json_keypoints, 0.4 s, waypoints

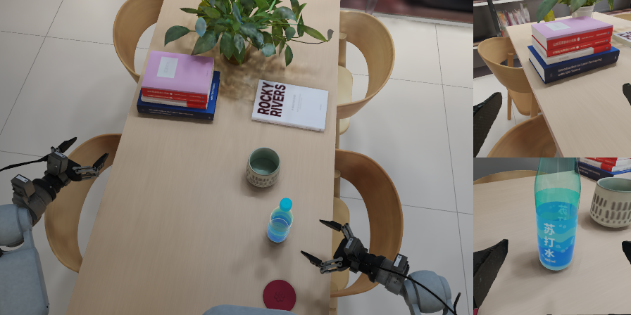R 372 -152 111, 44 85 -28, 89 -46 0, 100. L 544 460 161, 89 -36 -27, -37 -93 1, 100. Camera 33 30 1166, 46 3 -89, 11 -99 2
{"right": {"points": [319.1, -254.1, 144.4, 318.5, -124.0, 111.4, 425.5, -179.2, 111.3]}, "left": {"points": [436.9, 502.6, 193.7, 521.9, 403.8, 161.7, 566.4, 515.6, 161.0]}}

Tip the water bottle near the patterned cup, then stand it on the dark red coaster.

{"right": {"points": [327.4, -229.8, 141.0, 326.7, -99.8, 107.8, 433.8, -154.9, 108.0]}}
